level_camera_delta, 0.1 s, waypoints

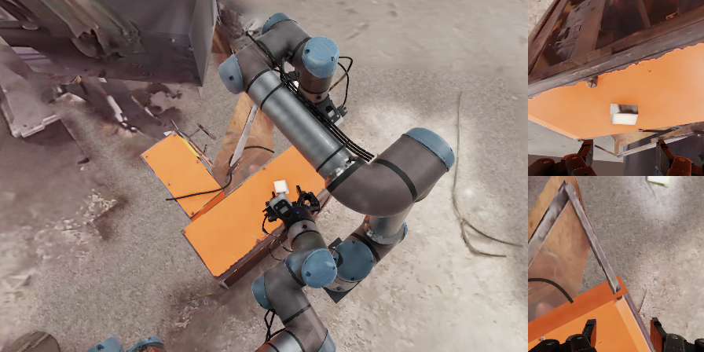R 120 896 513, 0 100 0, 97 0 22, 58. L 62 942 323, -18 59 79, -97 0 -23, 67. Camera 1397, 0 93 37, 100 0 0

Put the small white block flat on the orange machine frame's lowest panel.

R502499504500500500501 L500501503499500500501
